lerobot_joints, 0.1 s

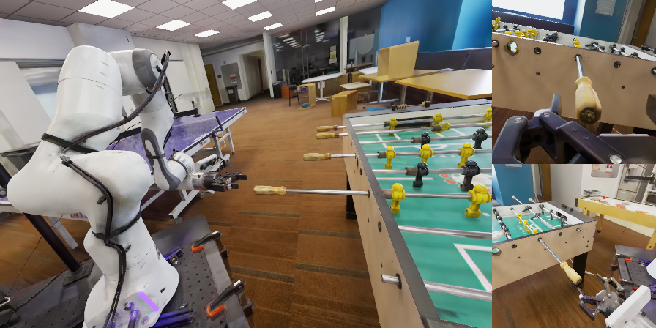R joints 61 39 4 -129 -72 85 -22, 385 205 115, 70 -71 0, -70 -69 16, 88. Camera 170 -440 490, 32 85 -41, 89 -42 -19
{"j1.pos": 60.9, "j2.pos": 39.2, "j3.pos": 3.5, "j4.pos": -128.7, "j5.pos": -71.5, "j6.pos": 84.7, "j7.pos": -22.0, "grip.pos": 100}

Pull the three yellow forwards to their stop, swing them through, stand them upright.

{"j1.pos": 60.9, "j2.pos": 39.8, "j3.pos": 3.4, "j4.pos": -128.3, "j5.pos": -71.8, "j6.pos": 84.7, "j7.pos": -21.6, "grip.pos": 100}
